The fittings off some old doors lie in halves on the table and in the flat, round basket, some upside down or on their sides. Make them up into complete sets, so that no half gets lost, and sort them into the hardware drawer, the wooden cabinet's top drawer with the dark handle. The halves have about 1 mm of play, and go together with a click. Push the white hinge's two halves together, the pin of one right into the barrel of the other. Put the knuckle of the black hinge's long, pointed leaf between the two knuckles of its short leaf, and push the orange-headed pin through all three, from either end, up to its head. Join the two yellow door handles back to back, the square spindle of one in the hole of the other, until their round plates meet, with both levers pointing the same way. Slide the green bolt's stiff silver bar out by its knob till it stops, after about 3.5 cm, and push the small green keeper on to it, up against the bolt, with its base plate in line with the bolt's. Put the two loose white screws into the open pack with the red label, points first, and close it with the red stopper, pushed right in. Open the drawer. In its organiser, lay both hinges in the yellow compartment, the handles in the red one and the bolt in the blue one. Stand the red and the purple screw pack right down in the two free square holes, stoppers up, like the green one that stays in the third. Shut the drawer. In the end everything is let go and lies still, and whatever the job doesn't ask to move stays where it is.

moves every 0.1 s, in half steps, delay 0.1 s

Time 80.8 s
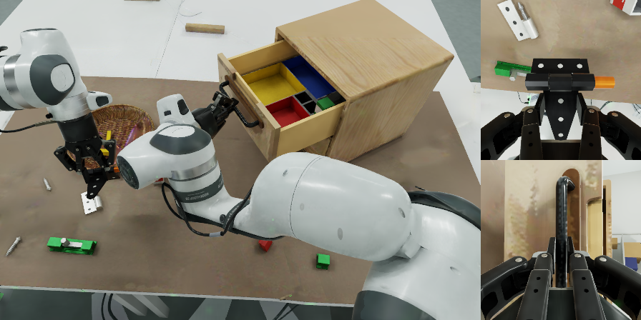C556 R493649395552529580529406516013e553598276 L410674352509590458599498517043e406583265

R428502455496508502490
R437502460496508502490
R447502464496508502490
R454502467496508502490
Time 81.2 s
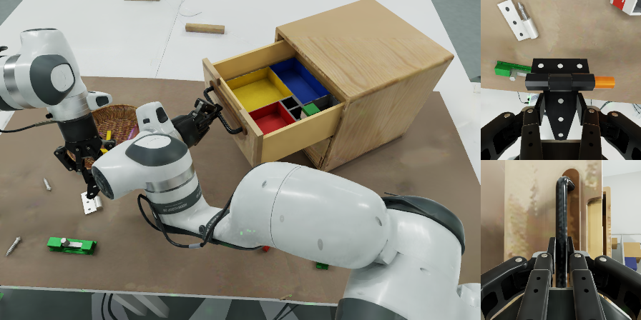C556 R484649391552529580529406516013e549601276 L410674352509590458599498517043e406583265

R464502474496508502490
R470502476496508502490
R473502479496508502490
R475502480496508502490
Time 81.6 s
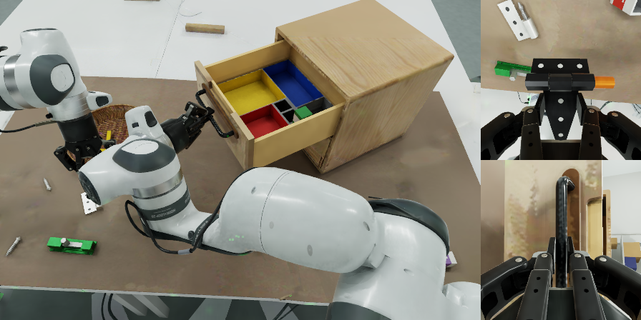C556 R480649388552529580529406516013e546603276 L410674352509590458599498517043e406583265

R475502480496508502490
R475502480496508502490
R475502480496508502490
R479502481496508502490
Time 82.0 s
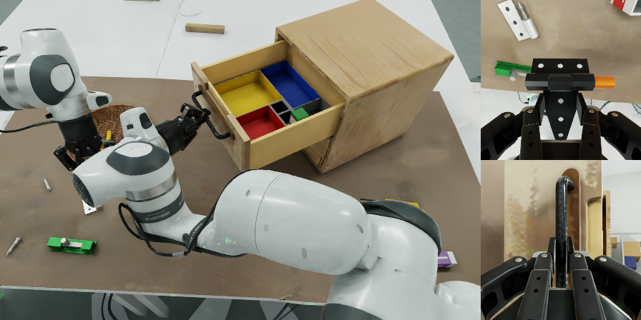C556 R478649387553529580529406516013e545604276 L410674352509590458599498517043e406583265

R484502485496508502490
R488502487496508502490
R489502488496506502490
R491502489496506502490
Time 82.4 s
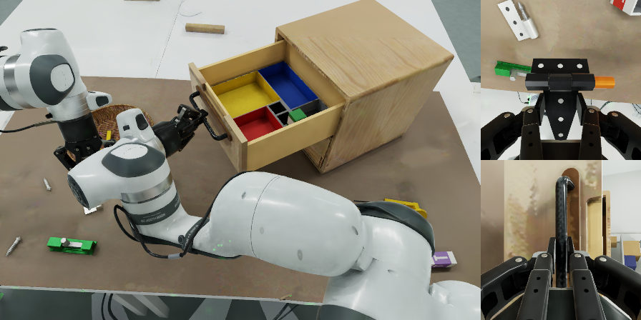C556 R477649387553529580529406515013e544606276 L410674352509590458599498517043e406583265

R491502489496506502490
R491502489496506502490
R495502490496504502490
R498502493
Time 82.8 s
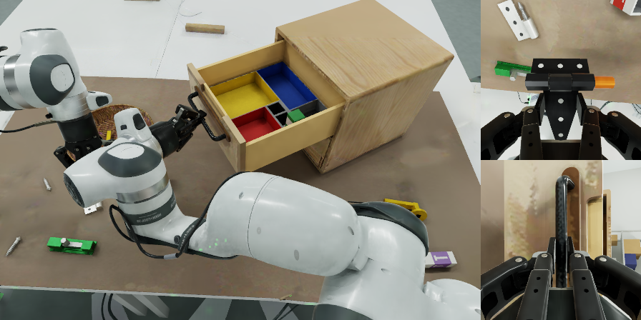C556 R476649386554530578530406516013e543607277 L410674352509590458599498517043e406583265

R501502496
R504502496
R504502496
R505502497
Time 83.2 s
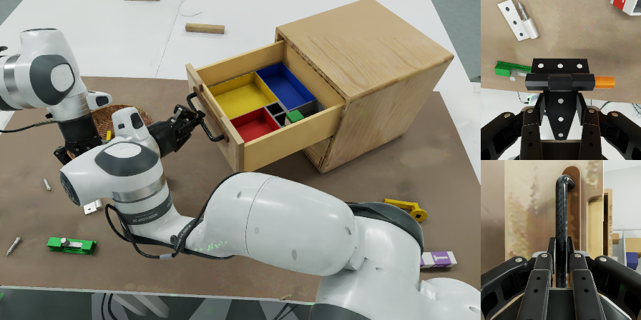C556 R475649386555531578530406516013e542608277 L410674352509590458599498517043e406583265

R505502497
R505502497
R505502497
R505502497
R505502497
R505502497500500500521
R505502497500500500521
R505502497500500500521
R501500501500500500512
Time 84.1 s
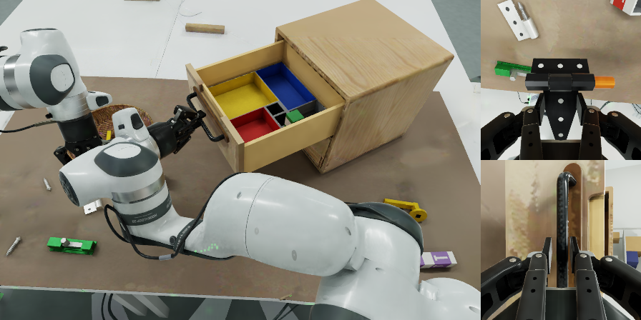C556 R476650384556532577530406517034e542608277 L410674352509590458599498517043e406583265

R502498510
R504496511
R504496511
R504498511
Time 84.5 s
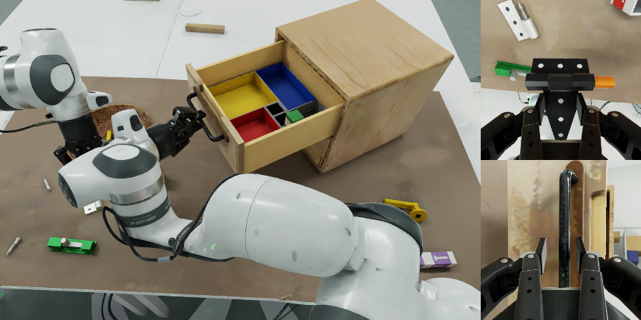C556 R476649384556532577530406517034e542608277 L410674352509590458599498517043e406583265

R501498508
R499498507
R496500504
R488496495 L498496506505506497490
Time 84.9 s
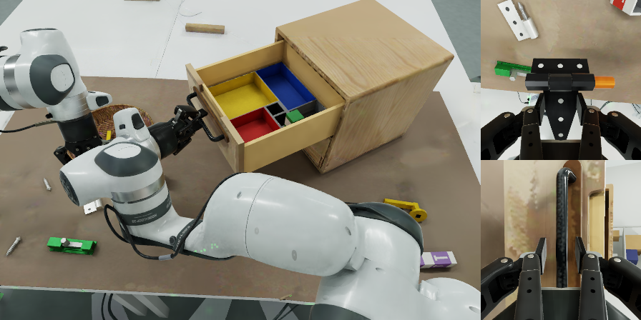C556 R477649385556531576530406517034e542608277 L410674352509590458598498517043e406583265

R482492487 L495490512508512494490
R471484466 L505468528518526489490
R460480449 L512446540525536484490
R462478434496498499500 L528428546526538483490
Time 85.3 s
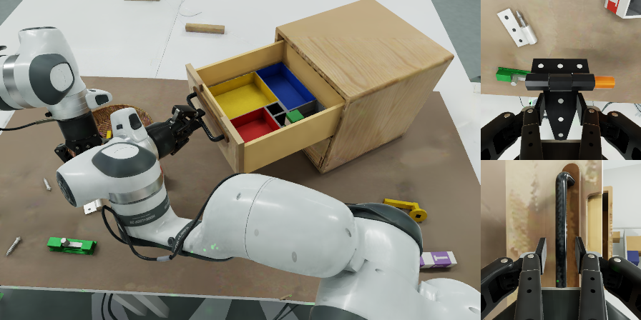C556 R473648383554532578531406517034e541607276 L410673356509592463599493509043e406583264

R471480424490500499500 L541416547525538484490
R481484425487502499500 L548418542522536487490
R498488424483504501500 L555420541519534490490
R512490423482504500500 L559424536518532492490
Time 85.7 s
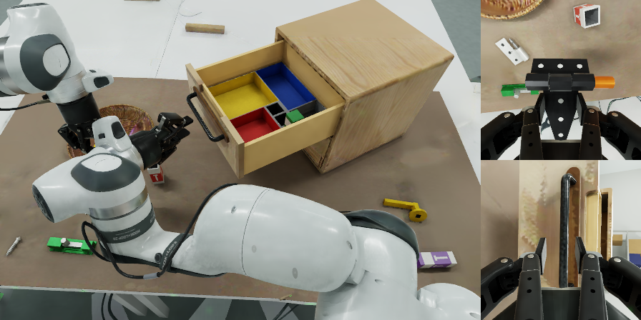C556 R468645373553536577532408521034e541606273 L417662363511596473599487492043e406582262

R522492421480502501500 L560424535515530492490
R524494433484502500500 L545440524511524494490
R539500435483502498500 L547438523510524495490
R550506435483500498500 L548436521510524495490
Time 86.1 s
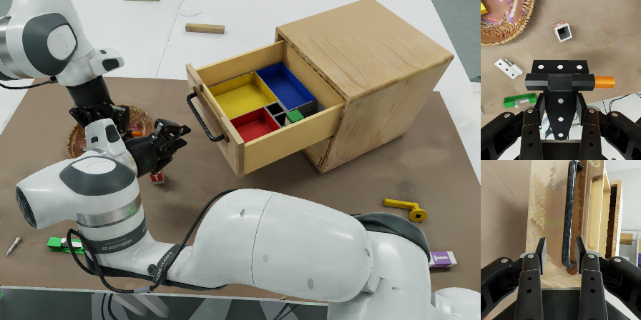C556 R469644365552543574534410529034e544603270 L425653368511597481597485480043e407582262

R560510430480500498500 L557428523510526495490
R555506441486500498500 L546440517505522497490
R561508447484498500500 L548440518504522498490
R566512449484498500500 L552440522504522498490
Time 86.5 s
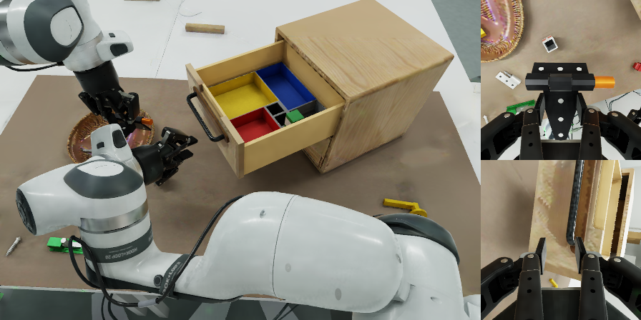C556 R474644357552549570535413535034e549597267 L433644371512598487594485470043e408582262

R571516448480496501500 L560436529505524497490
R560514457486496501500 L548448524504520498490
R563514459485496502500 L550448525503522500490
R568518459485496502500 L554446526503522500490
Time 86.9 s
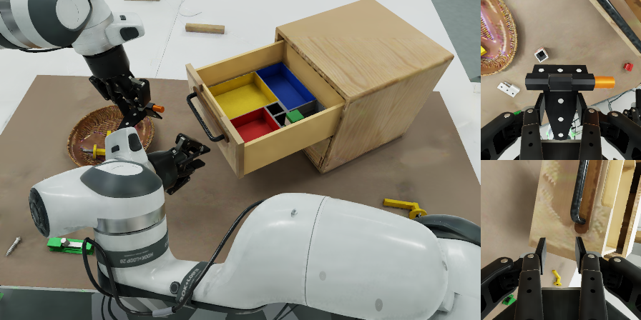C556 R482646352551555566536417542034e557592264 L441636374512599491591485461043e410583264

R575522457482496503500 L563440532506524500490
R563518465486496501500 L551452527503520500490
R566518465485494502500 L556452528501520501490
R569520465485494502500 L559452530503520503490
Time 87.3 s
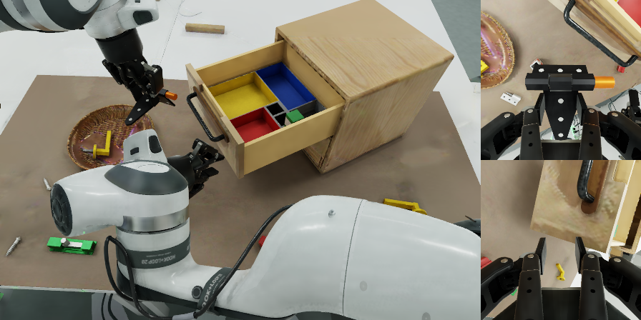C556 R489648348550561562537421549034e564588260 L449628378513599495587487453043e412583268

R577524464482494503500 L567446536504522501490
R566520470487496502500 L554456529503518503490
R571520472486496504500 L557460532503518503490
R573522471485494502500 L559462536503518503490
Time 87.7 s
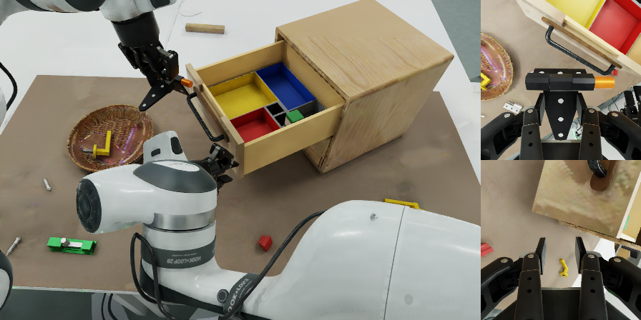C556 R497650345548566558537425555034e572584256 L459621381513599499584488446043e414585273

R581526472483494504500 L568460541504520504490
R568520477486496504500 L555468535503518505490
R571520477486496504500 L561476540503518505490
R574524477483496504500 L564482546505518507490
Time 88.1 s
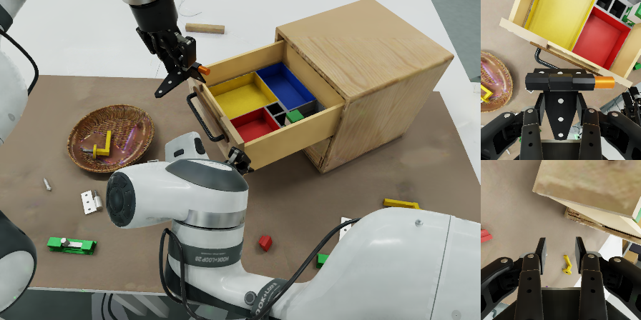C556 R506652343545571553538430561034e579582252 L469616386515599502580489440043e418588280

R581528478482494505500 L571484552507520507490
R567522482486496504500 L555490543506516508490
R570522482486496504500 L555502549508516509490
R571526480485494505500 L557512553508516509490
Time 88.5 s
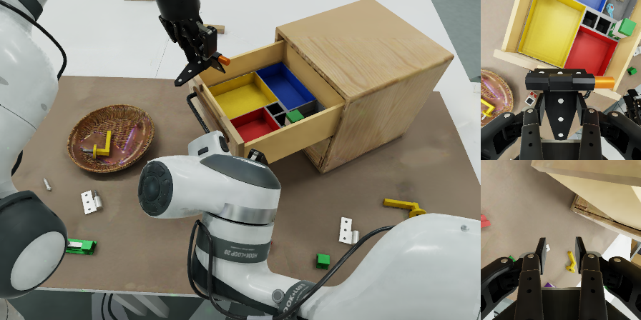C556 R514655342543576549538436566034e586581247 L479614391516599504575491435043e423592289

R578530481482494505500 L566520558509518511490
R567524485486496504500 L551520548506514511490
R569524486488496505500 L550534549506516511490
R567526485485494505500 L547546552508516509490
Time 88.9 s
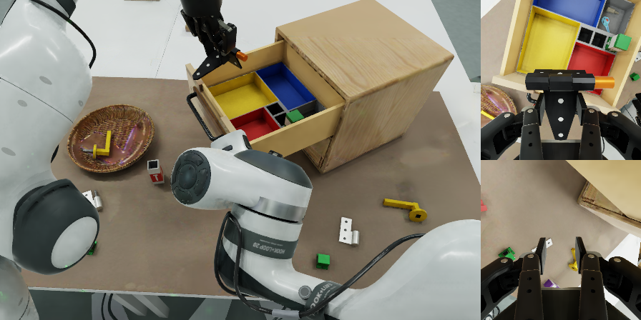C556 R523658341541580544538442572034e592581243 L488616398516599507571494430043e428599297

R574530486483494507500 L550556555510518509490e546564554
R563524486486496507500 L541546544510514509490
R564526488486496507500 L540554546512514508490
R567528487485494505500 L538560547513514509490
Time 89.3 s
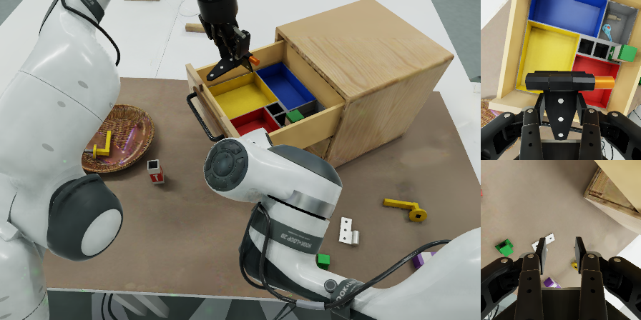C556 R531660341537584538539448576034e597581240 L495623404516598509567496426043e433605303

R574532488483494507500 L538570550513516509490
R560526489486496507500 L528562538510514509490
R563526489486496507500 L525572535511514512490
R563528489485494508500 L522578536512516511490
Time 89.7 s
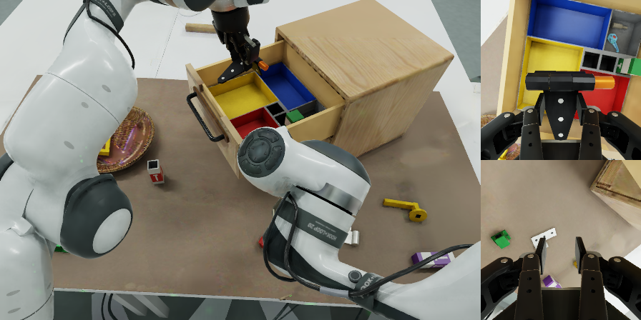C556 R540663341535588533538455580034e601581237 L500631410516598512563500422043e435607305

R570532490483494507500 L522588536512518511490
R557528489486494507500 L516574525509514511490
R559528491486494507500 L511578523509514511490
R560530492485494508500 L510582522511516512490
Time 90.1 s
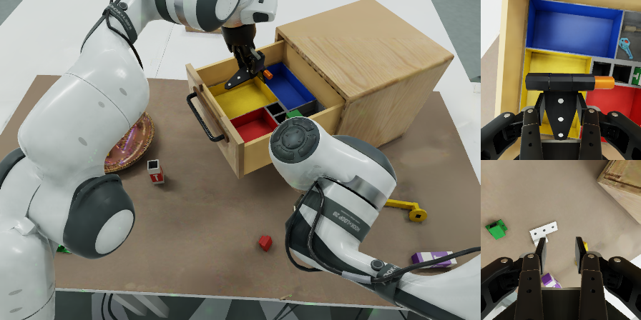C556 R549666342531591528538462584034e605582235 L504642416516597515559503419043e435608305

R569534494482494508500 L510592525513518512490
R555528492486496507500 L505574515509514511490
R561530495485494508500 L503566508508512512490
R568534496484494509500 L499556504506512511490
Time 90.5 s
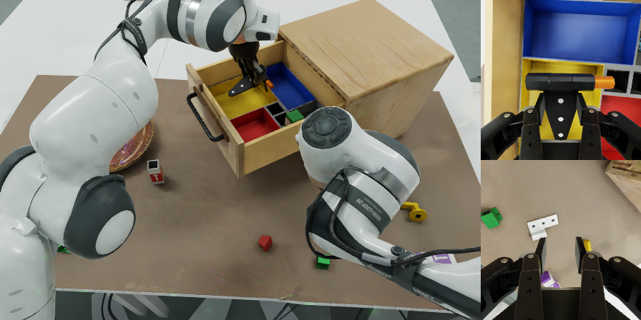C556 R557670343528594521537469588034e608583234 L506653420516597518555507417043e435608305

R565534496484494509500 L499546504508512509490
R574538501482494511500 L497540500506510508490
R577540501479492511500 L494534498505508510490
R565536499482492511500 L493524493505506510490
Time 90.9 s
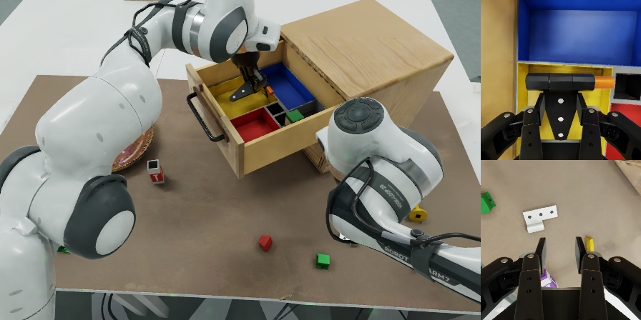C556 R568674344523596514536478591034e610583233 L507659421516597520553509415043e436608305

R568538502482492511500 L493524493505506510490
R570540506481492512500 L492526491503506508490
R560538505484494509500 L492524491502506510490
R566542510481494510500 L492520488502506510490
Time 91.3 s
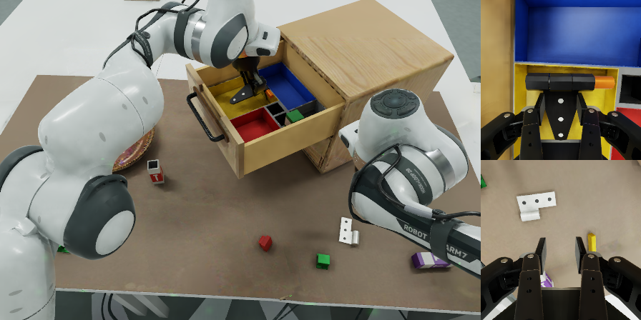C556 R579678346517598507533488594034e612583234 L507662421515597520553509415043e436608305

R567546514479492511500 L492514491503506508490
R559542515482494508500 L492510491503506508490
R564542522481494510500 L489508488503506508490
R567542527479494508500 L484508485503506508490
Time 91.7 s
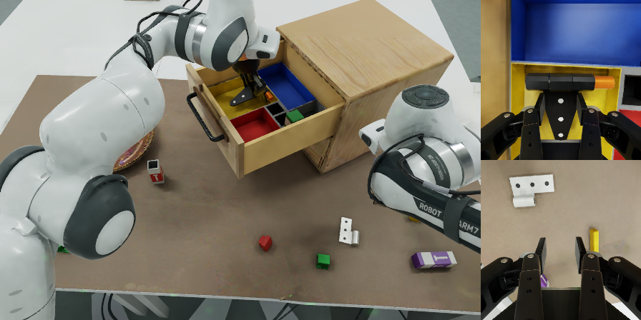C556 R589683347511599499531497595034e612583238 L507663421515597520552509415043e435607304

R558538528481494507500 L482506484503506508490
R564540530481494507500 L475508480503506508490
R567544533479492508500 L466510478503506508490
R559540530481494507500 L465510479503506508490
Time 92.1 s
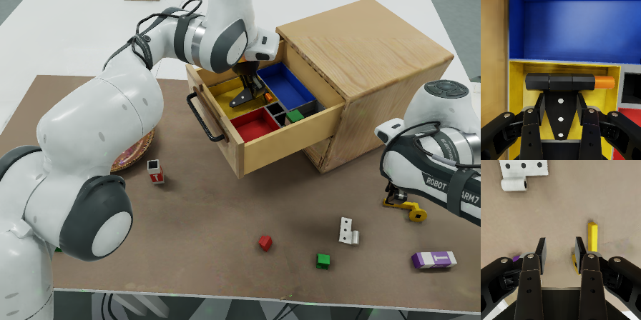C556 R598688350506599491527507596034e609582244 L506664421515597520552510415043e435606303

R565544536481494507500 L462512477502506510490
R566546537479494508500 L462512474501506508490
R559542533481494507500 L465512477502506507490
R557542532479494506500 L469512478502506507490
